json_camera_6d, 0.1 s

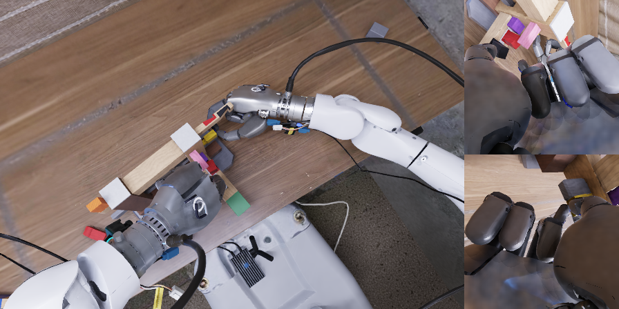R -41 -51 684, -72 59 37, 56 81 -21, 0, tips -18 -158 227, -13 -161 225, -4 -138 138, 19 -142 130, 32 -145 124. L -65 67 544, -24 -15 96, 69 -72 6, 36, tips -50 144 229, -48 187 230, -18 138 131, 4 142 127, 22 144 123. Camera 768, 0 -21 -98
{"right": {"position": [-0.041, -0.051, 0.684], "rotation": [0.422, -0.058, 0.905, 0.556, 0.805, -0.207], "gripper": 0.000, "thumb": [-0.018, -0.158, 0.227], "index": [-0.013, -0.161, 0.225], "middle": [-0.004, -0.138, 0.138], "ring": [0.019, -0.142, 0.130], "little": [0.032, -0.145, 0.124]}, "left": {"position": [-0.065, 0.067, 0.544], "rotation": [-0.680, -0.678, -0.279, 0.693, -0.719, 0.059], "gripper": 0.036, "thumb": [-0.050, 0.144, 0.229], "index": [-0.048, 0.187, 0.230], "middle": [-0.018, 0.138, 0.131], "ring": [0.004, 0.142, 0.127], "little": [0.022, 0.144, 0.123]}}

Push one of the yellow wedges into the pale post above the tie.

{"right": {"position": [-0.043, -0.048, 0.683], "rotation": [0.422, -0.059, 0.905, 0.557, 0.804, -0.207], "gripper": 0.002, "thumb": [-0.017, -0.159, 0.227], "index": [-0.013, -0.161, 0.225], "middle": [-0.004, -0.138, 0.138], "ring": [0.019, -0.142, 0.130], "little": [0.032, -0.145, 0.124]}, "left": {"position": [-0.066, 0.067, 0.544], "rotation": [-0.680, -0.678, -0.280, 0.692, -0.719, 0.060], "gripper": 0.038, "thumb": [-0.050, 0.145, 0.229], "index": [-0.047, 0.186, 0.230], "middle": [-0.018, 0.138, 0.131], "ring": [0.004, 0.142, 0.127], "little": [0.022, 0.145, 0.123]}}
